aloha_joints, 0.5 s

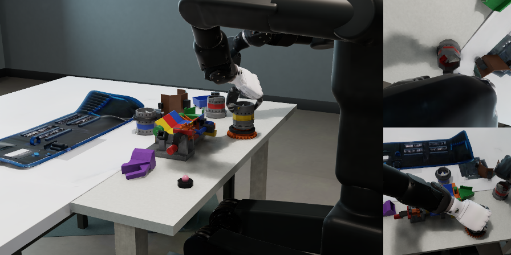R joints -57 -40 54 -8 -63 16 60, 525 -207 137, 21 -27 -94, 79 62 0, 65, tips -34 76 169, -36 157 179, -33 94 115, -52 95 113, -70 99 108. L joints -93 19 -124 5 56 4 32, 380 -82 82, 38 -34 -86, -65 -76 1, 57, tips 3 82 166, 5 157 179, 14 99 111, 32 102 111, 50 107 111. Camera -226 1169 466, 50 -81 -30, -85 -53 0
[-1.628, 0.338, -2.163, 0.089, 0.975, 0.071, 0.556, 0.67, 0.003, 0.082, 0.166, 0.005, 0.157, 0.179, 0.014, 0.099, 0.111, 0.032, 0.102, 0.111, 0.050, 0.107, 0.111, -0.991, -0.707, 0.946, -0.144, -1.095, 0.272, 1.048, 0.76, -0.034, 0.076, 0.169, -0.036, 0.157, 0.179, -0.033, 0.094, 0.115, -0.052, 0.095, 0.113, -0.070, 0.099, 0.108]

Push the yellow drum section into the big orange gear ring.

[-1.620, 0.329, -2.166, 0.099, 0.978, 0.078, 0.544, 0.14, 0.003, 0.082, 0.166, 0.005, 0.156, 0.179, 0.014, 0.099, 0.111, 0.032, 0.102, 0.111, 0.050, 0.107, 0.111, -0.991, -0.707, 0.946, -0.144, -1.095, 0.272, 1.048, 0.80, -0.034, 0.077, 0.169, -0.036, 0.157, 0.179, -0.033, 0.094, 0.115, -0.052, 0.095, 0.113, -0.070, 0.099, 0.108]
